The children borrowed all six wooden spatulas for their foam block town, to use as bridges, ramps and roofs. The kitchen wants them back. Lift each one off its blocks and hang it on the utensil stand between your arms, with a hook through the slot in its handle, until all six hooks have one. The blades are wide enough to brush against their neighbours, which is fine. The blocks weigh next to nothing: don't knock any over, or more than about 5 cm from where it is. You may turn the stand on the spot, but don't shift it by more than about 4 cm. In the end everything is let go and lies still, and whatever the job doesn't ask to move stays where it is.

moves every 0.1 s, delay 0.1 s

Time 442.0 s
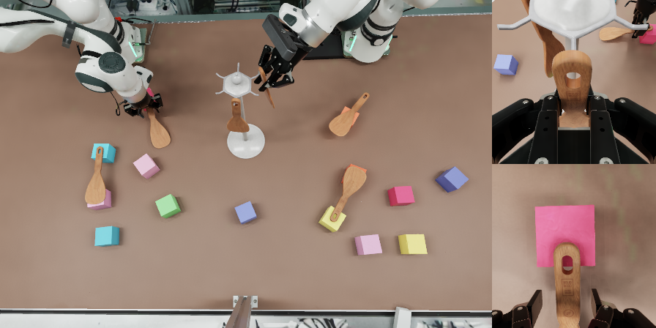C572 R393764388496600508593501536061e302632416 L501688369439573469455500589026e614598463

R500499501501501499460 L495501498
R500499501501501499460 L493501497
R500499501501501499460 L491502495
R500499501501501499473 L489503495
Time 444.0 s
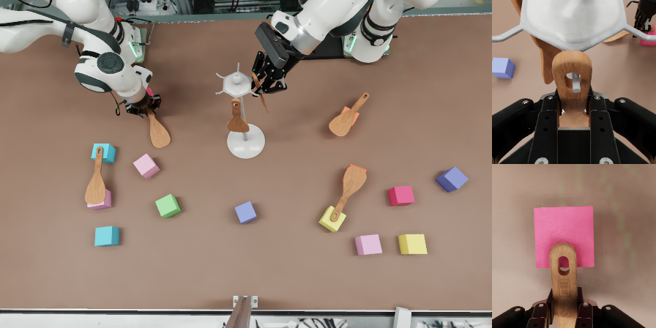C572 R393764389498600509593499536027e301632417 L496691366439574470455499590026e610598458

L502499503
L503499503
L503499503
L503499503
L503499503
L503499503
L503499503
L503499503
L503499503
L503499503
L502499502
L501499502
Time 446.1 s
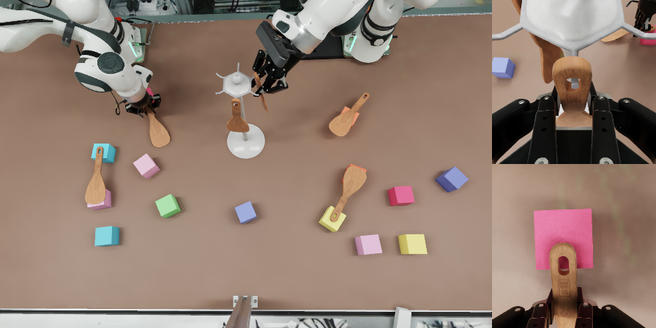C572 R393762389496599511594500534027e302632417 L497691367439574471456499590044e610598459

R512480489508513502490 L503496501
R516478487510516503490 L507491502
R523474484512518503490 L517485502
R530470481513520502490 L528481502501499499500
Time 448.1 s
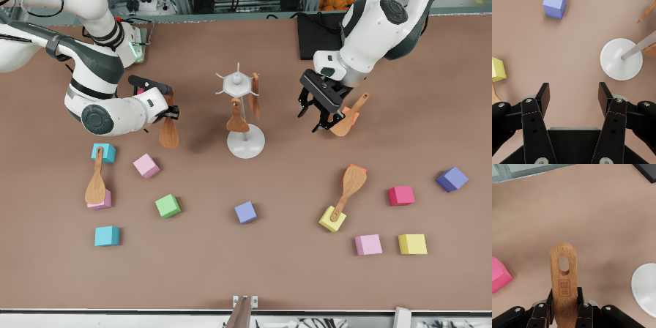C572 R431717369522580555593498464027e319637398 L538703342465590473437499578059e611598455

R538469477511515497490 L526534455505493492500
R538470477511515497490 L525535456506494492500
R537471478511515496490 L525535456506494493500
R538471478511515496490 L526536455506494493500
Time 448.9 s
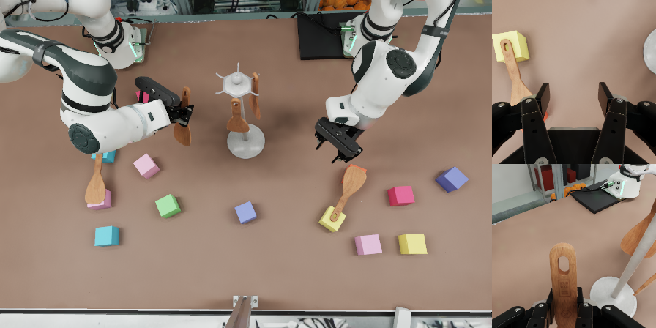C572 R450698359545566560581499441027e325641392 L554719323477595479429498570059e607603435

R535478481510517493490e505508494 L526539455506493492500
R533480483510517493490 L527540455506493492500
R531482484510517493490 L527541456507493491500
R529484486509517493490 L527542456508492491500
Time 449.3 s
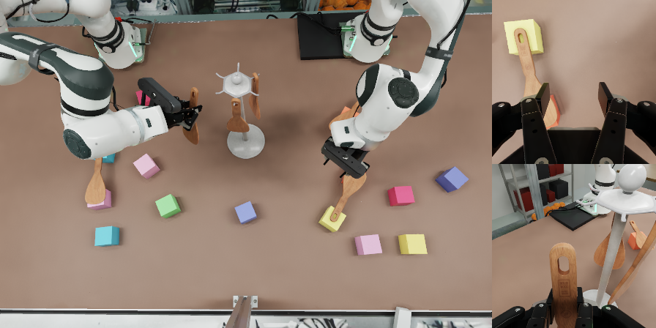C572 R458691355558558557571498430027e325642392 L561727314483597484425498566059e605608424

R527487490509516493490 L526542457508491490500
R523489494509515493490 L525540459508492490500
R517493497507512494490 L520534465506493492500
R513494498506511495490 L517531470505494492500
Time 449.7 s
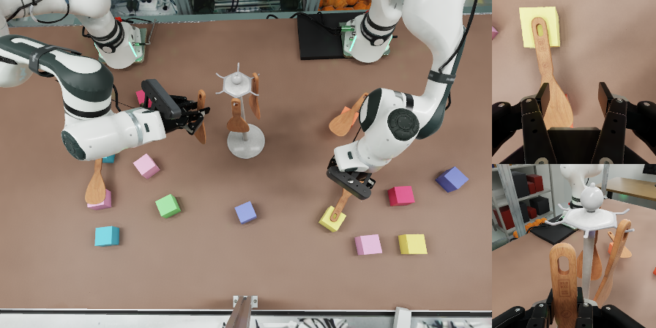C572 R464687352569550553562498421027e324644391 L567735306490599492420497560059e603614414

R511495499506510495490 L516529474505494492500
R511495500506510496490 L515526477505494492500
R510496500505509496490 L515524479504495492500
R509497500505508497490 L514523480504496493500
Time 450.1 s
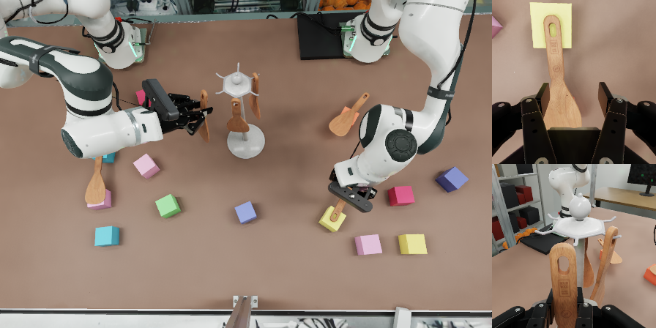C572 R466685352574545549556498417027e321645391 L570740301493600496417496556059e601619408

R507499501504506498490 L512520484502497494500
R508499501504505498490 L511520486502497494500
R509499501504505498490 L511521487501497494500
R510499501504506498490 L511521488501498494500
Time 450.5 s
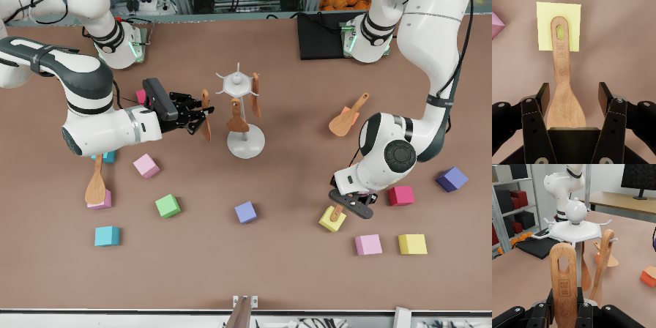C572 R467685352576543548554498416027e320646392 L570742300494600499416496554059e601622405

R511499502504506498490 L511522488501498494500
R509499502503505499490 L511521489501498494500
R507500502503504499490 L511518490500498495500
R505500501503504500490 L510516490500499495500
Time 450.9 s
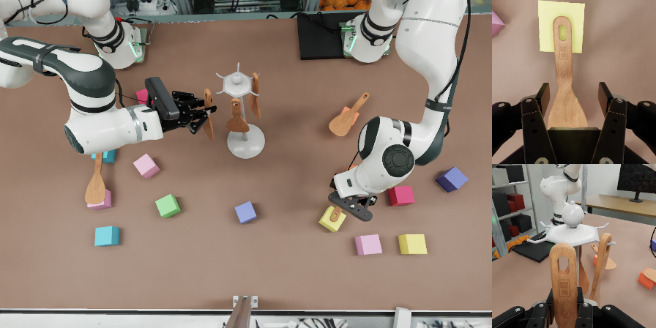C572 R469685352578542547552498415027e320646392 L571744299495600499416496554059e600624404

R504500500503504500490 L510514491500499495500
R504500499503504500490 L509513491500499495500
R504500499503503500490 L510513492500499495500
R503501500502503499490 L508513493500499496500
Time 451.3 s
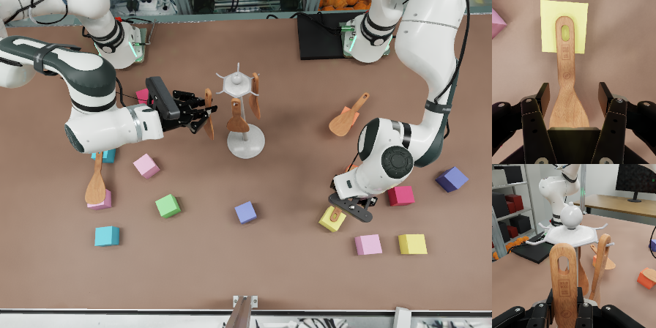C572 R470684352578542546551499414027e320646392 L572745298497600499415498553059e600625403

R502501501 L505510494
L503506496
L501501498
L500497500
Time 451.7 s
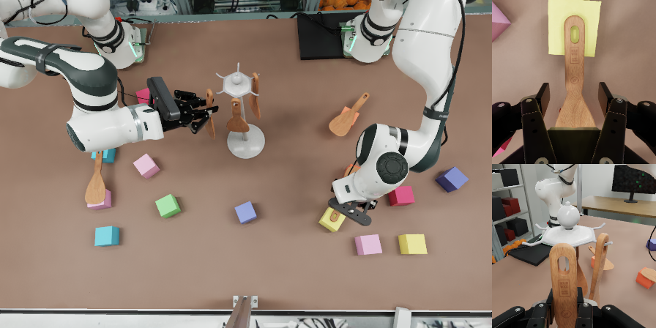C572 R470685352580540545549500413027e320647392 L573749296500600500415500553059e600627401

L500496502
L499496503
L500497504
L500497504
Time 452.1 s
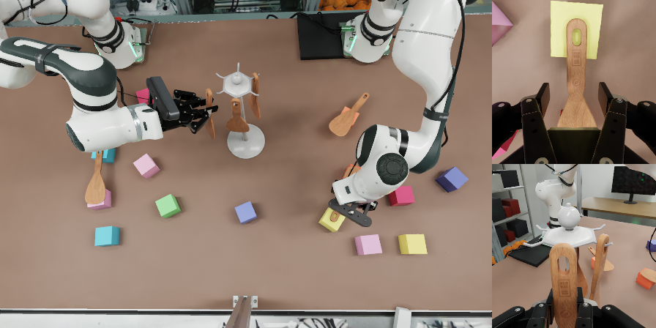C572 R470684352580540545549500413027e319647392 L573748296500600499415500553059e600628400

L500497504
L500497504
L500497503
L500498503
L500499503
L501501503
L501501503
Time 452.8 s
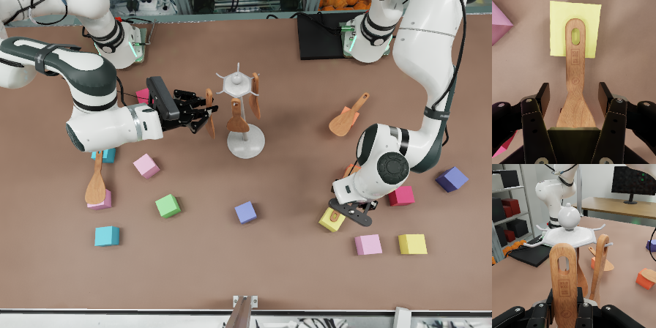C572 R470684352580540545549500413027e319647392 L573748296499600499415500553059e600627401

L500501502
hold
hold
hold
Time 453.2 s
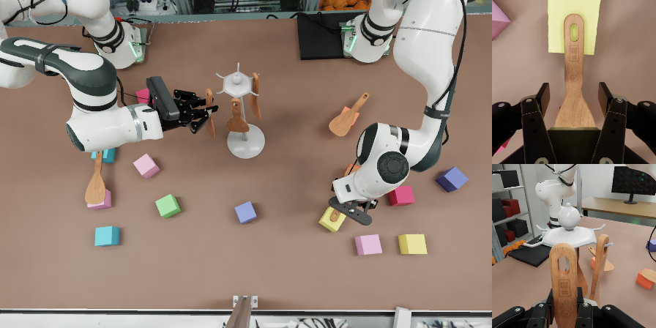C572 R470684353580540545549500413027e319647391 L573748297499600500415499553059e600627401

L500500498
L500501498
R502501500 L500505497
R504501500 L499509497
R506502501 L499517496
R507502501 L498522495
R507502501500499501490 L498524494
R506503500 L498525493
R505503499 L498524492
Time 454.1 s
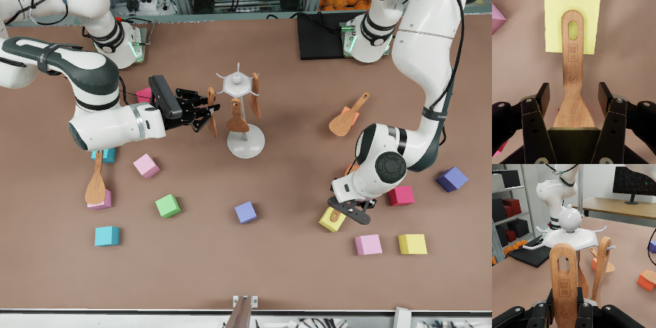C572 R472684354579540546550500413027e320647391 L573752298499600500415499553059e600628400

R504503497 L498522492
R503503496 L498520492
R503503496 L498517492
R503503495 L498516491
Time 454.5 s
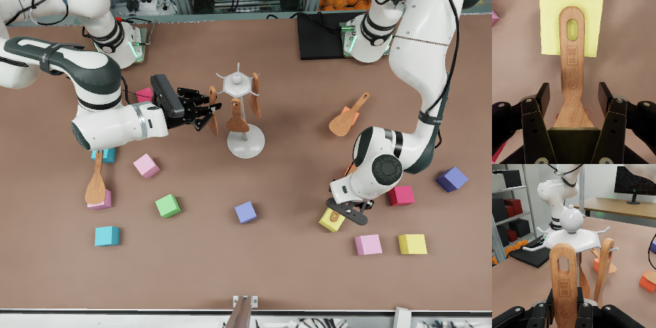C572 R472685355579540546551500414027e321647391 L573756298499600500415500553059e599630399

R503502495 L498516491
R502502495 L498515491
R502502495 L498513491
R502502495 L498510491
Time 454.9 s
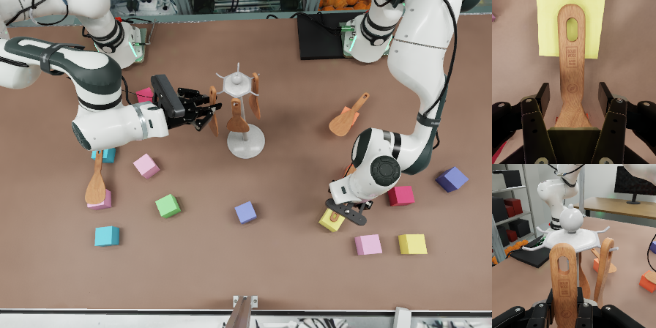C572 R473685354579540546550500414027e321647391 L573758298499600500415500553059e599631398

R502501496 L498509491
R501501498 L498508491
L498507491
L498506493
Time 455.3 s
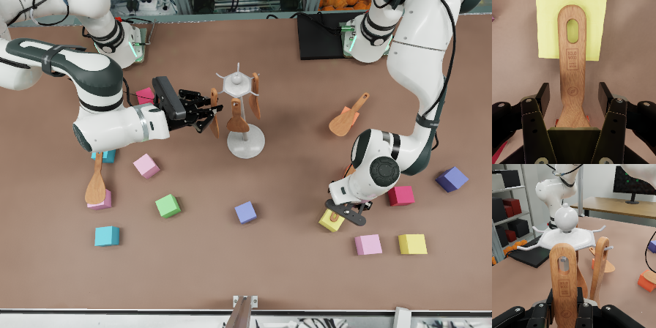C572 R473685353579540546550500413027e322648390 L573759297499600500415500553059e599632397

R498501501 L499504495
R498501501 L499501497
R498501501
R498501501 L500498501
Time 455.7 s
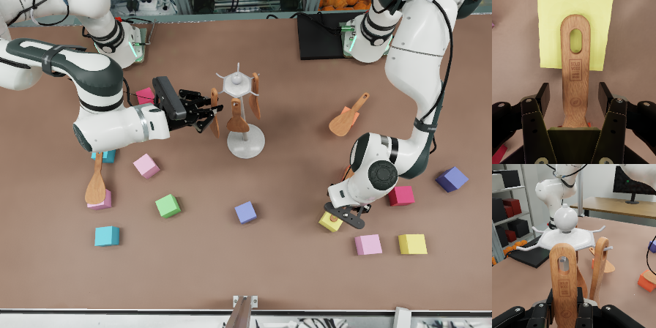C572 R473685353579540546550501413027e322648390 L573761295499600499415500553059e599633396

R498501501 L500498502
R498501501 L501498503
R498501501 L501498503
R498501501 L501498503
L501498503
L501498503
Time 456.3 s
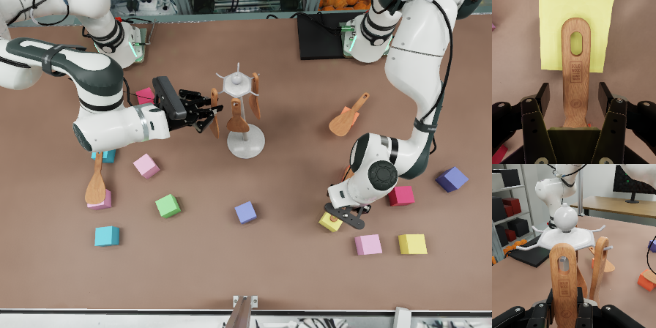C572 R473685353579541546550500413027e322647390 L573760295499600499415500553059e599633396

L501498503
L501498503
L501498503
L501498503
R499500502 L501498503
L501498503
L501499503
L501499503
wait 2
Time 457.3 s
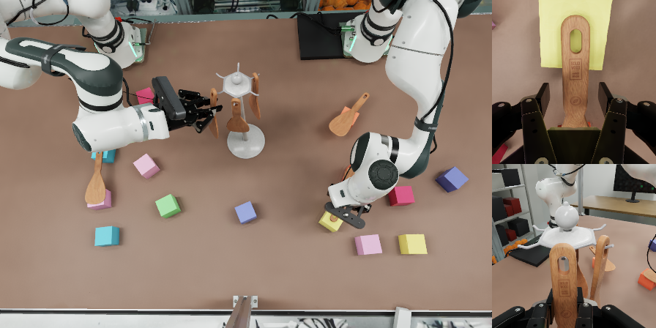C572 R473686353579541546550501413027e322647390 L573760296499600499415500553059e599633397

hold
hold
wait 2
R502499501 L500501499500501500460
R504499502 L500501499500501500460
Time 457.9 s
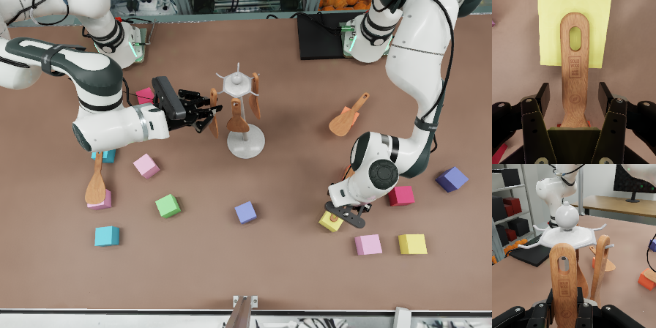C572 R473686353579541546550501413027e322647390 L573760296499600499415500553059e599633397

R506500504 L500501499500501500460
R507500504 L499501499500500500460
R509501504 L499501499500500500471
R510502502 L499501499500500500473
